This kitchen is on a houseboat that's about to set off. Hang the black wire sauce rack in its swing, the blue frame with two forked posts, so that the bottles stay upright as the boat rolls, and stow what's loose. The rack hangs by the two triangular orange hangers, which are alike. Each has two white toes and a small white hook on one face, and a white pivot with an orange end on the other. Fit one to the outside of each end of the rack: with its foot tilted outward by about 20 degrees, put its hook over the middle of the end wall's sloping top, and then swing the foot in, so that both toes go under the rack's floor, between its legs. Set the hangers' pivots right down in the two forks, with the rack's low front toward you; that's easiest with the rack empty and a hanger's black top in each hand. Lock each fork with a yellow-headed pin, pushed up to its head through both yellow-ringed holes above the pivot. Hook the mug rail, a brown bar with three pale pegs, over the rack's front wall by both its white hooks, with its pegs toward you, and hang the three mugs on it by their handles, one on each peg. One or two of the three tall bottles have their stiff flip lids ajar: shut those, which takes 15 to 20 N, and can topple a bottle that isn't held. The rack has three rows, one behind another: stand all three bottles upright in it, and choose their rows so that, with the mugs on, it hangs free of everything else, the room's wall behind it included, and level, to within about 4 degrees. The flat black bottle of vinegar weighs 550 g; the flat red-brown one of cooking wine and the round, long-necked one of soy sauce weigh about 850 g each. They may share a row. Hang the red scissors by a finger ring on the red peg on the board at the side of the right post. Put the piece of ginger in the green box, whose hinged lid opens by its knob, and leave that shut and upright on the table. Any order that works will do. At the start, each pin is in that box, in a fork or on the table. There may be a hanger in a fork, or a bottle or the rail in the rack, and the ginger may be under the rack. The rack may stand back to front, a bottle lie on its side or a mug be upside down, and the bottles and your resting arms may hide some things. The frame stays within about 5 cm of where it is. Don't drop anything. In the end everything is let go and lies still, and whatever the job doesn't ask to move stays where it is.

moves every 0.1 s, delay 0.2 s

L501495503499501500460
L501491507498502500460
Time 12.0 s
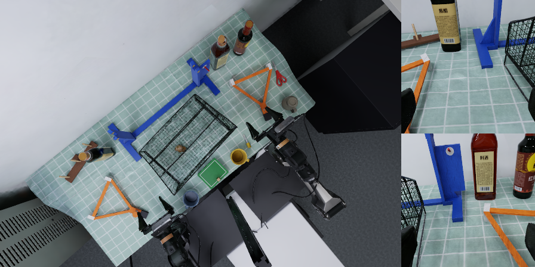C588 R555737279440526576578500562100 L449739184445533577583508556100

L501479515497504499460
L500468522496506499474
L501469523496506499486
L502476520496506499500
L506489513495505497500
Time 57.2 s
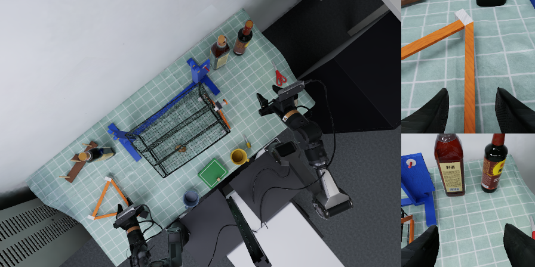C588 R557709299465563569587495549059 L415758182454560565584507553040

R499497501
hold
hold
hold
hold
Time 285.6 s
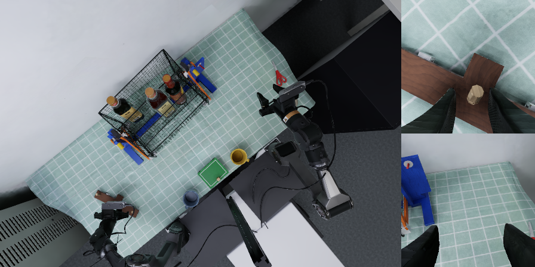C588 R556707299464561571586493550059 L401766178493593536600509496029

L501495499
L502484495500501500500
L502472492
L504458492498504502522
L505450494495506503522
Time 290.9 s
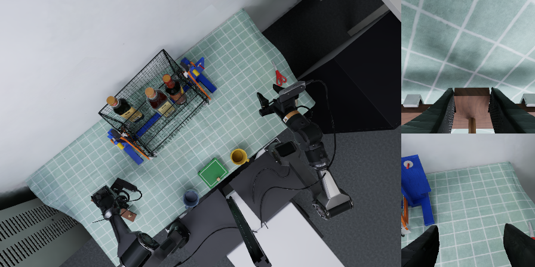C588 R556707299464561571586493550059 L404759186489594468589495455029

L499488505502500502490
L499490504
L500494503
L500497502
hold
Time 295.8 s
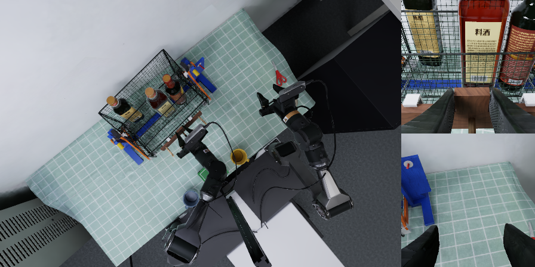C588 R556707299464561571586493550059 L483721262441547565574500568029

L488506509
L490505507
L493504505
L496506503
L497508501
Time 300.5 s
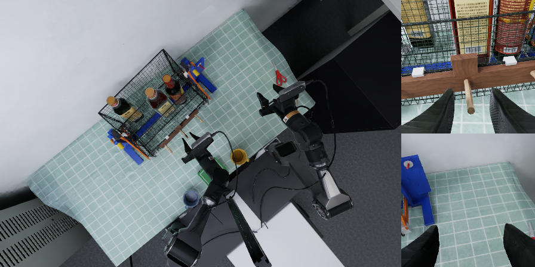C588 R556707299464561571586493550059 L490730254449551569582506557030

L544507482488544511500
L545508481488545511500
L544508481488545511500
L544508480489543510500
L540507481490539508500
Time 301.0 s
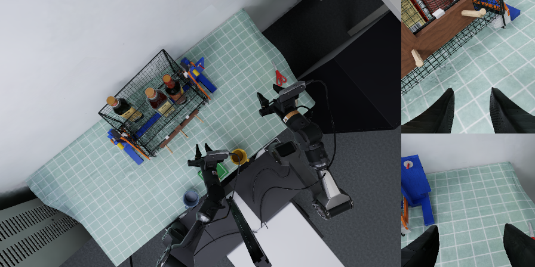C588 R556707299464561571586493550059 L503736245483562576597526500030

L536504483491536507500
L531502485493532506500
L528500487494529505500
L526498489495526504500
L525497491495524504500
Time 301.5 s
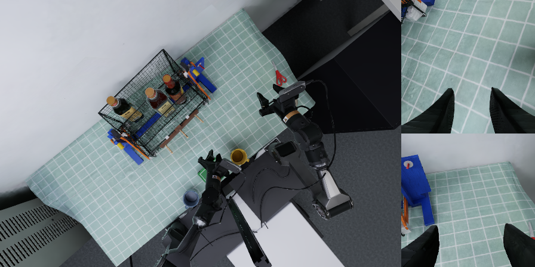C588 R556707299464561571586493550059 L515742237512576564579532448030

L527497492495525504500
L528500492495526504500
L530505488492530507500
L532507485490533508500
L535508482489537509500
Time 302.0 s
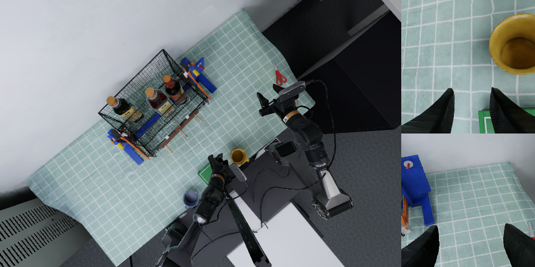C588 R556707299464561571586493550059 L524746233527584546549529418030

L537509480488539508500
L531506483490533506500
L525503485493525504500
L516497490497515502500
L510494495499507500500
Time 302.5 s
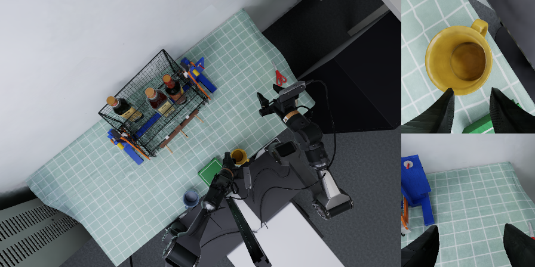C588 R556707299464560571586493550059 L534751228532593519507518402030

L507493498500503499500
L506493499
L506492500
L506492500
L505494499
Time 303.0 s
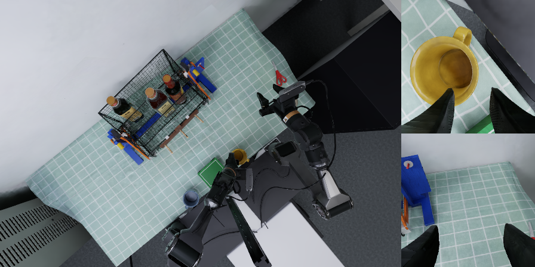C588 R556707299464560571586493550059 L536751227532594514499515401030

L503496499
L501497500
L501497500
L500498500
hold
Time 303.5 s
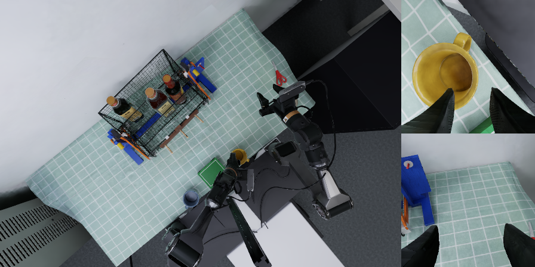C588 R556707299464560571586493550059 L537750227533593514498515401030

hold
L503504500
L506510500501500501500
L510520502
L512529504
L508530505
L505526504
L502518502
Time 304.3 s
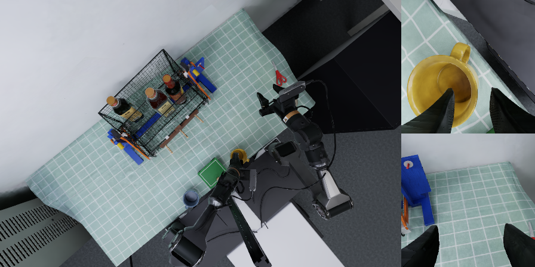C588 R556707299464560571586493550059 L541754227533593515497517401030

L500512501
L499509500
L498508499
L498508499500500501470
L498508499500500501470
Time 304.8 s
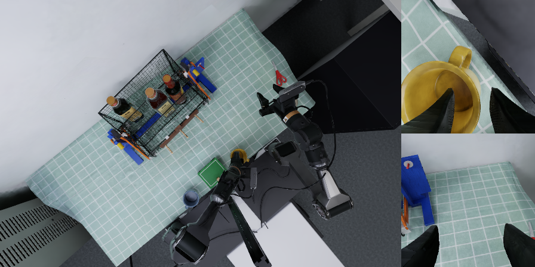C588 R556707299464560571586493550059 L542758228533593515498517401030

L499506500500500500484
L499505499500500501493
L498505498499500501493
L498505498499500501493
L498504498
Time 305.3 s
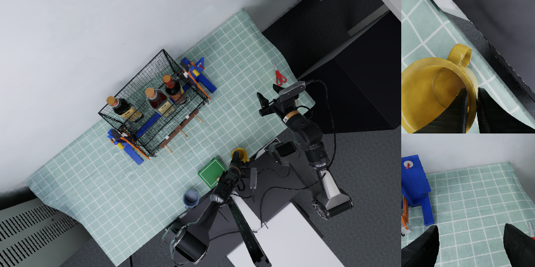C588 R556707299464560571586493550059 L542759228533593516498518402007

L498504498
L498503499
L498501498
L498489498
L498476498
L498469498
L500462500
L502466503503500498493
L503474505503500498493
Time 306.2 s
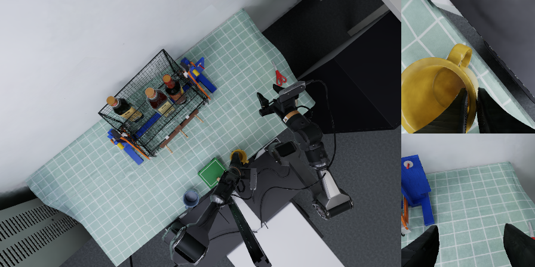C588 R556707299464560571586493550059 L541756227531594513497514401007

L503481504503500498493
L503484504503500498493
L503485504503500498493
L503485505503500498493
L503487504503500498493
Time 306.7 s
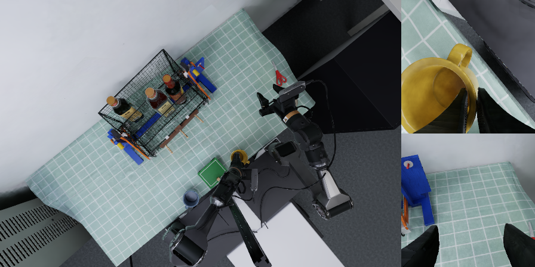C588 R556707299464560571586493550059 L541752227531594513497514401007

L502491503
L501496501
hold
hold
hold
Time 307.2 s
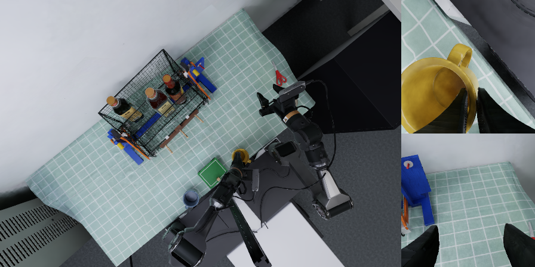C588 R556707299464560571586493550059 L542749228532593515497517401007

L494495503499495498493
L488490506498490496493
L475480511495479491493
L462473515493469488493
L453468514491462484493
L450466513490460482493
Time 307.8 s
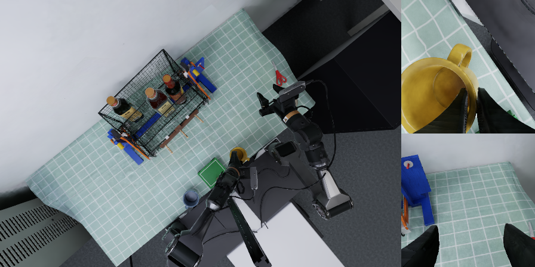C588 R556707299464560571586493550059 L536743231536591520516515402007

L450468510490459480493
L451471509490460479493
L453480510491460478493
L454487512492460478493
L454494514493460477493
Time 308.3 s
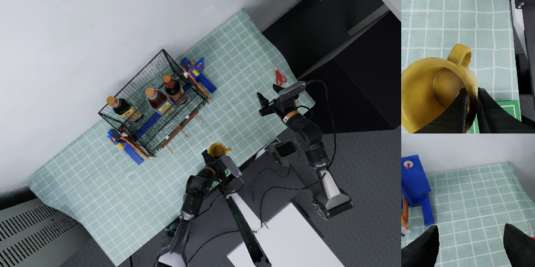C588 R556707299464560571586493550059 L518729235544584532563497422007

L452497518495459477493
L450498518497460478493
L449498516498460479493
L458499512499468484493
L467500508500476488493
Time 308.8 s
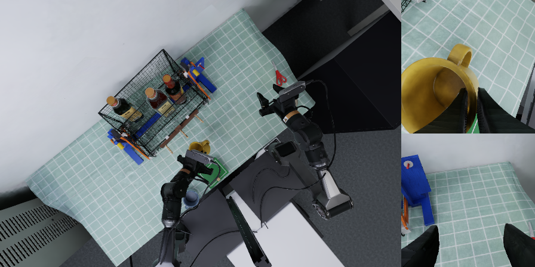C588 R556707299464560571586493550059 L499727239544574550589469467007

L481501505500486493493
L489501503500492496493
L494502502500496498493
L495502501500497499493
L496503501
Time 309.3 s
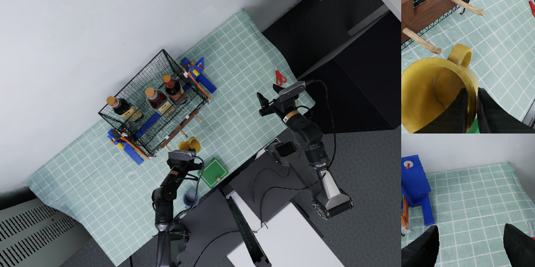C588 R556707299464560571586493550059 L491726241540569560590458489007

L496503501
L496502501
L498501501
hold
hold
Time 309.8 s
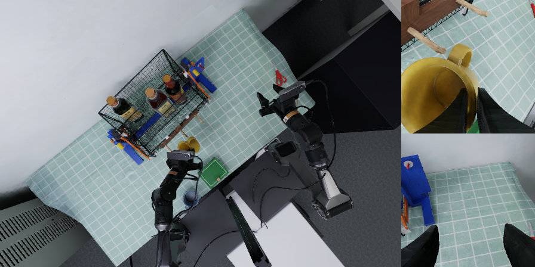C588 R556707299464560571586493550059 L490726241539569561590457491007

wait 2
L499502500
L499503499500499500493
L497504501
L495505504
L493505507
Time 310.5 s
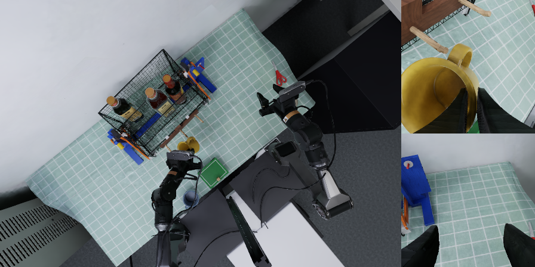C588 R556707299464560571586493550059 L489727241538569562590457492007

L492507508
L491509510
L491509511
L490508513
L490507514
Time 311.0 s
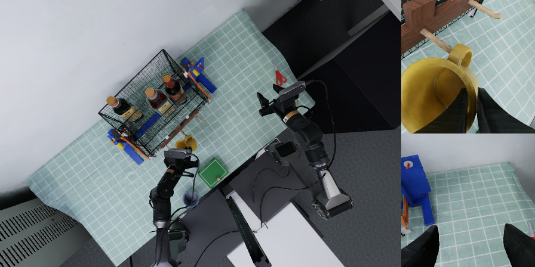C588 R556707299464560571586493550059 L486730243538569562590457493007

L494507510505499497493
L498506507509497494493
L501510503509497494493
L503512501508497495493
L502511500505498498493
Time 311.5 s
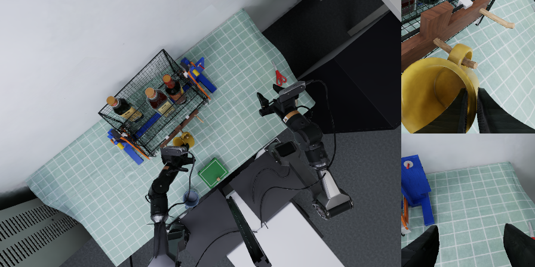C588 R556707299464560571586493550059 L484733246539564567588454493007

L502509501
L502506501
L503505500
L504505499
L504505499
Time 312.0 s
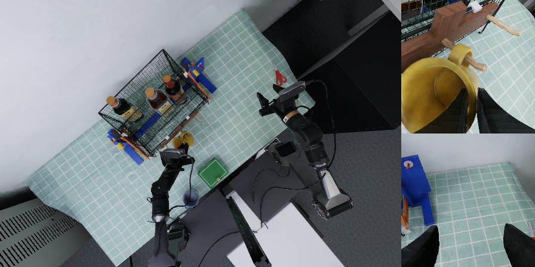C588 R556707299464560571586493550059 L483736247536558573588452494007

L504505499
L504505499
L504504499
L503503499
L502503499
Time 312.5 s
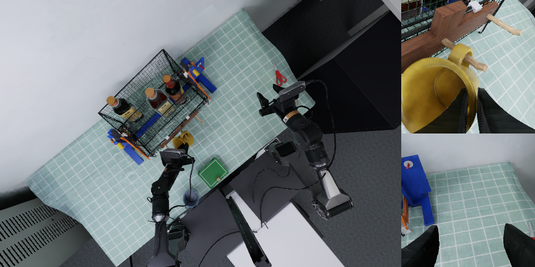C588 R556707299464560571586493550059 L483736247537558572588453494007

L502502499
L502502499
L502502499
L502502499
L502502499
L501502499
L501501499
L501501499
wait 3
R491502501498499501471 L501500499500501500515
R483505502496497501471 L501499499500501500515
R462511499494492501483 L500497499500500500511
R446517498492488501500 L497491502
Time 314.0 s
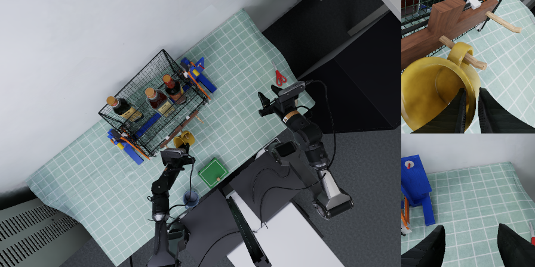C588 R555707298463561570586494551040 L484737246538559571588452493014

R434522491491485500500 L496489504502498500500
R430523485492484500500 L496488504503498500500
R430523476493484499500 L494484501503498500500
R431523470494484499500 L491480499504497500500
R435524462494485499500 L487474492504497501500
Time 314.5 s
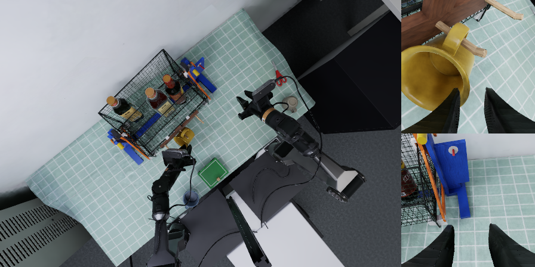C588 R530717293450570552573502568031 L485739245540561568587451492020

R438522457495485499500 L483470488505497501500
R443522450496485499500 L476469483504495502539
R447523446497484499500 L471469480503493504539
R452524441497484499500 L456469477502488508524
R456524438497484498500 L443469474501483512505
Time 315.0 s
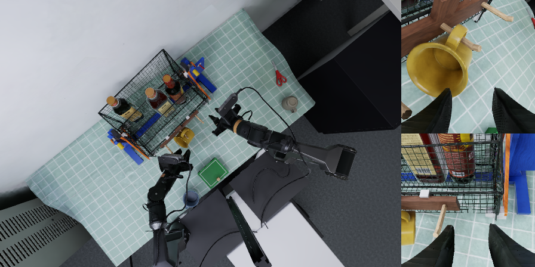C588 R508726276444575536559505581031 L481732239539561569587452492044

R463524434497485498500 L432469470501477515500
R467524432497485498500 L427468468501474518500
R474524429497485499500 L428465464502472519500
R478525428498484499500 L429463460502471519500
R485525426498484499500 L432460456503470519500
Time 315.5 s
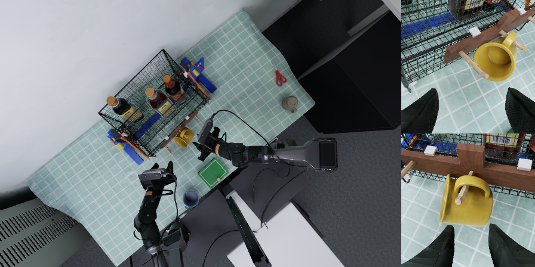C588 R493736249440578519540508591031 L461725226513569571593467515058

R490525425498484498500 L435458453504469520500
R496526424498485498500 L441456448504468520500
R501526424498485498500 L445454445504468521500
R507526426498485498500 L451453442505468521500
R510526429498485498500 L457452441506469521500
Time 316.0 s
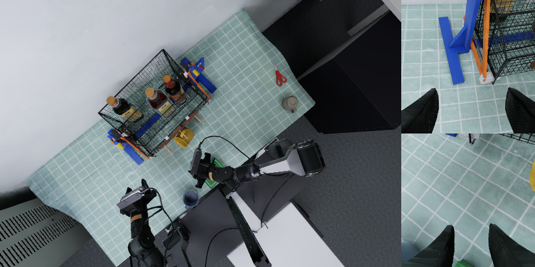C588 R490747219440580503519510598031 L439715207469570564585491551058

R510520445499488498500 L469456452507475517500
R509515459499491498500 L479462464507481514500
R506508478500495499500 L489470481506490510500
R503504489 L494475492506495508500
R501502496 L497478498506498507500
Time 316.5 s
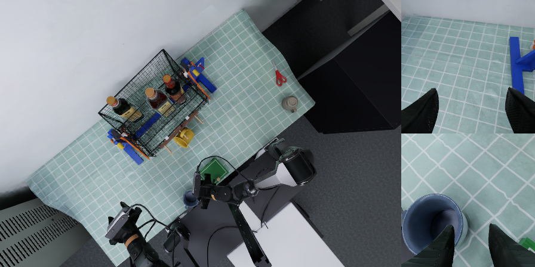C588 R494755195443582491503513599031 L426706187436561547563506578058

R500502497 L498479500506498506500
R500502497 L498479501506499506500
R500501498 L498480501506499506500
L499483502506500505500
L499488503504500503500
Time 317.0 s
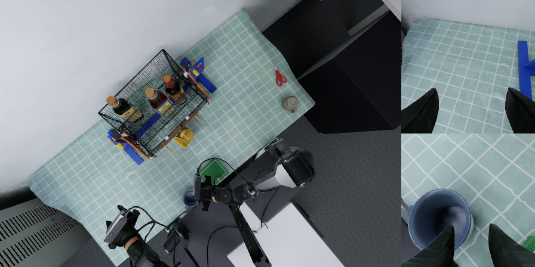C588 R494756194443582491502513599031 L426704186434560546561507579058

L499493502503500502500
L500497501
hold
hold
hold
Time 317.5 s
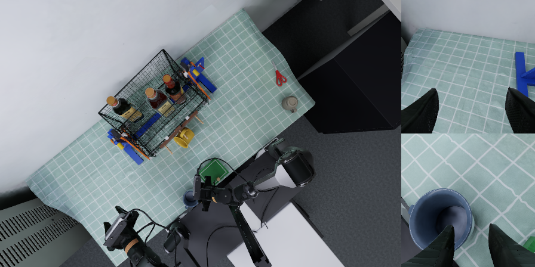C588 R494756194443582491502513599031 L426701187432555548561506579058

L500502500
hold
hold
hold
hold
R498500501499504499500
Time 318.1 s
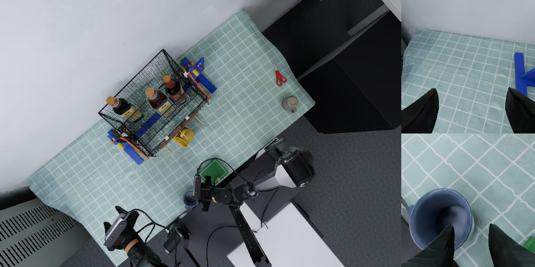C588 R494756194443582491502513599031 L426701187432555548561505579058

R497499502499508497500
R497498503497518492500
R499498504495526488500
R507500500493529483500
R513502496491529480500
R516503493492523481500
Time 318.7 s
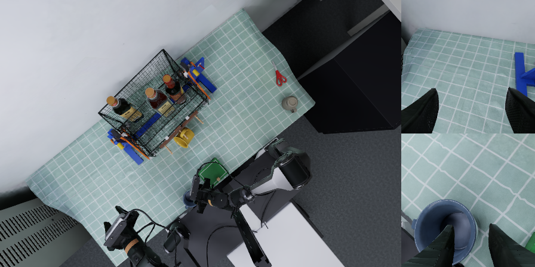C588 R491754193448585497520515597031 L426701187432555548561505579058

R516504493494517484500
R512504496497509490500
R508503499499505495500
R505502500499502498500
R503501500
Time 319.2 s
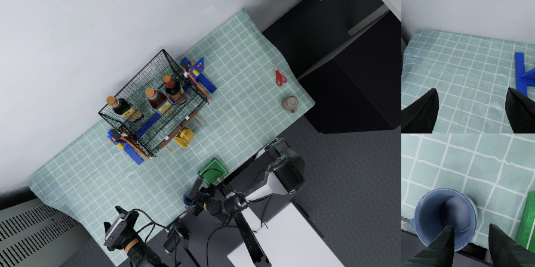C588 R494754191465594502547516587031 L426701187432555548560505579058

R502501500
R503501501
R503501501
R502501501
hold
hold
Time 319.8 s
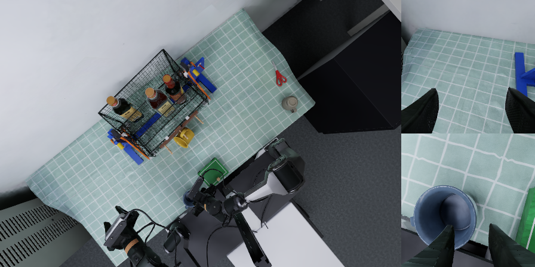C588 R495754191465594502547516587031 L426701187432555548560505579058

hold
hold
hold
R498506501
R496513501500501499500
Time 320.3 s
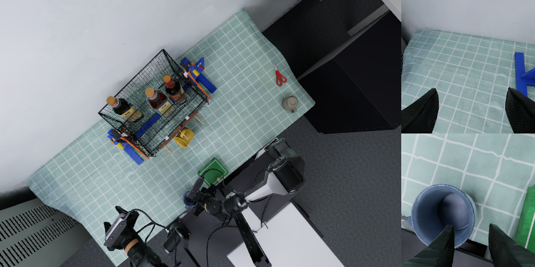C588 R495755191466594502548516586031 L426701187432555548560505579058

R492522501
R488530500
R488527500
R490521501
R493512501
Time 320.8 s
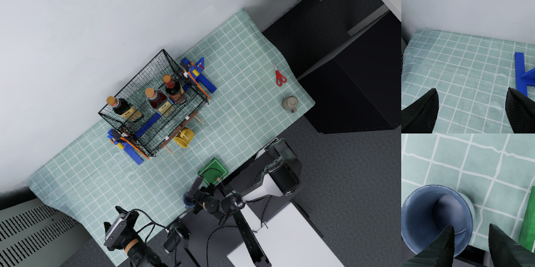C588 R494761191468595502549515586031 L426701187432555548560505579058

R494506500
R495504501501499501469
R496503501501499501469
R496503501501499501483
R496503501501499501494
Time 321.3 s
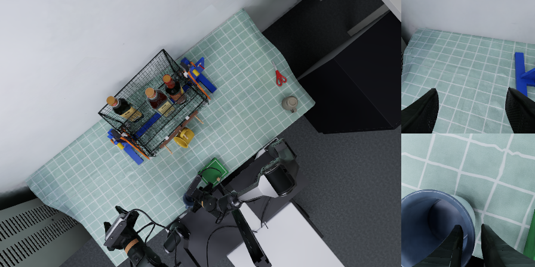C588 R493765191468595502549515586012 L426701187432555548560505579058

R497502501500499501494
R498502500500499500494
R499502500
R500502501
R500502500
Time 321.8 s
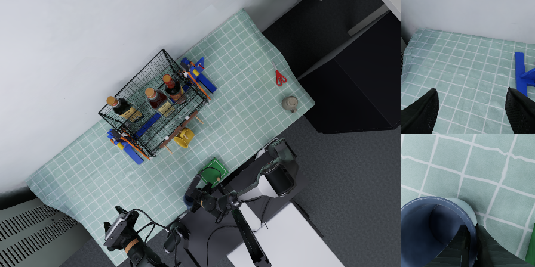C588 R492765191467594502549516586007 L426701187432555548560505579058

hold
R500500500
R500499501
R501486501
R502474501
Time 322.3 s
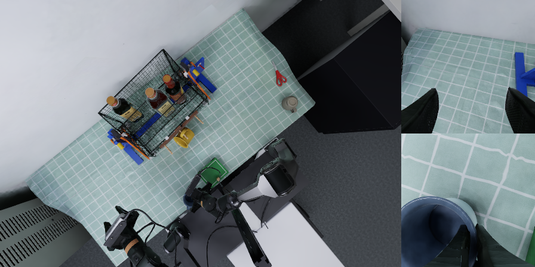C588 R492765191466594502548516587007 L426701187432555548560505579058

R501467500
R501462499
R501469498
R501479498
R501486498
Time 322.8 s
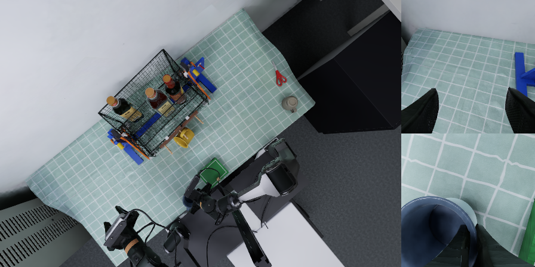C588 R492759192468595503548514587007 L426701187432555548560505579058

R501488498
R501487498
R501487498
R500489498
R500493498
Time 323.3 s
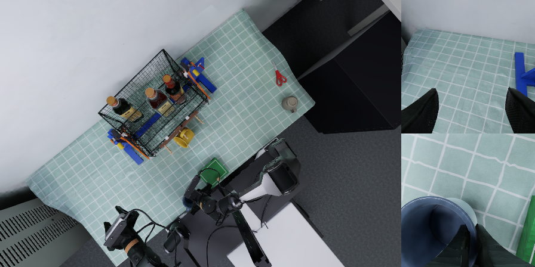C588 R492756192468595502548514587007 L426701187432555548560505579058

R500497498
hold
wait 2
R505497507497501498494
R509495514494502496494
R520489530487503491494
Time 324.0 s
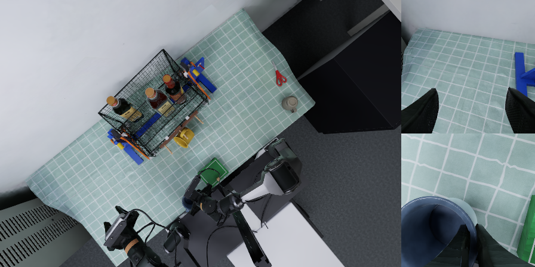C588 R492754191467594501548516586007 L426701187432555548560505579058

R529486544482505486494
R536482552477505484494
R539480552475505483494
R537486554475509490494
R532492555476513496494
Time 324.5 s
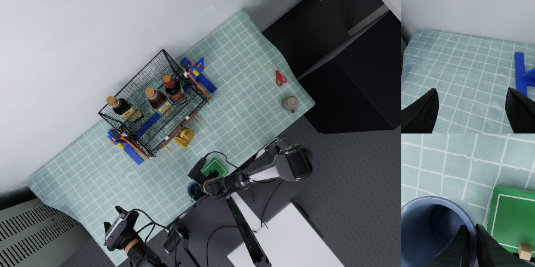C588 R500746207479596482557527577007 L426701187432555548560505579058

R525501558479519505494
R518507561482523510494
R514511561485525513494
R510511562487526515494
R510510562487526515494
